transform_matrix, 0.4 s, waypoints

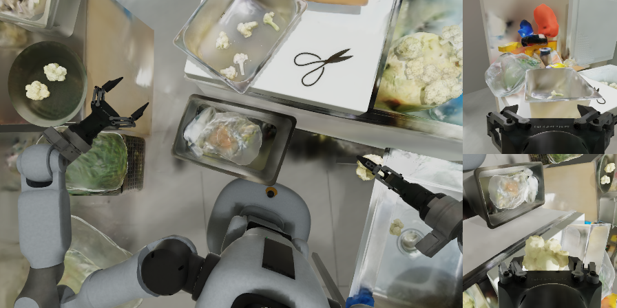R 362 -143 231, 30 66 -69, 9 70 71, 71. L 349 488 253, 87 -40 -28, -42 -91 0, 100. Camera 285 103 1019, -2 11 -99, 33 -94 -11
right matrix: -0.949 0.091 0.301 0.362 0.277 0.697 0.661 -0.143 -0.150 0.711 -0.687 0.231; gripper: 0.071
left matrix: 0.258 -0.417 0.871 0.349 -0.117 -0.909 -0.401 0.488 0.959 0.002 -0.283 0.253; gripper: 0.100

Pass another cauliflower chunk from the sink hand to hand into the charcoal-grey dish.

right matrix: -0.969 0.028 0.245 0.388 0.227 0.486 0.844 -0.021 -0.095 0.873 -0.477 0.318; gripper: 0.061
left matrix: 0.128 -0.752 0.647 0.368 -0.149 -0.659 -0.737 0.360 0.981 -0.002 -0.196 0.332; gripper: 0.101
